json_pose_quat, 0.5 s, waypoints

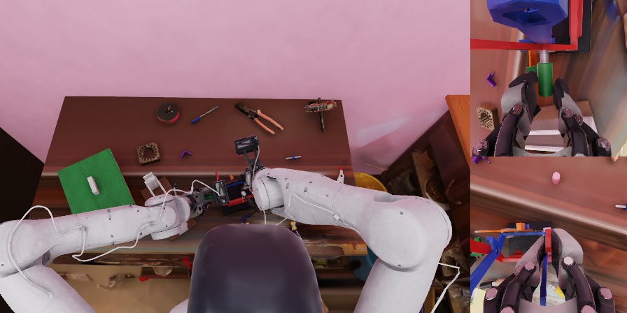R 495 -52 178, 59 20 -78, 30 -95 -1, 6. L 424 90 115, 47 -39 -79, -88 -25 -40, 18. Camera 78 14 1111, 45 -2 -90, -1 -100 1
{"right": {"position": [0.495, -0.052, 0.178], "rotation": [0.056, -0.933, -0.140, -0.326], "gripper": 0.006}, "left": {"position": [0.424, 0.090, 0.115], "rotation": [0.003, -0.722, 0.611, -0.326], "gripper": 0.018}}

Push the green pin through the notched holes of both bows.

{"right": {"position": [0.494, -0.052, 0.179], "rotation": [0.057, -0.933, -0.139, -0.326], "gripper": 0.000}, "left": {"position": [0.428, 0.076, 0.115], "rotation": [0.004, -0.723, 0.610, -0.325], "gripper": 0.000}}
